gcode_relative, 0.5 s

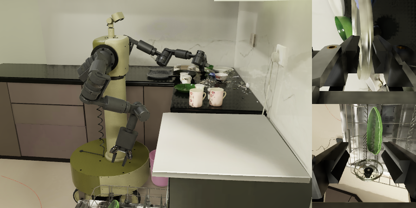R 141 -517 628, -33 0 -95, 95 1 -33, 46. L 638 556 919, 14 84 -52, -36 -44 -82, 15. Camera 480 -1775 1431, -10 93 -34, 99 11 0

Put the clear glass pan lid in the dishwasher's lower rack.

T1 G91 G1 X2.6 Y-2.5 Z33.0 A0.1 B0.6 C-0.8 S46.0
T2 G91 G1 X-4.9 Y-14.8 Z58.4 A0.0 B-9.2 C-0.5 S0.0
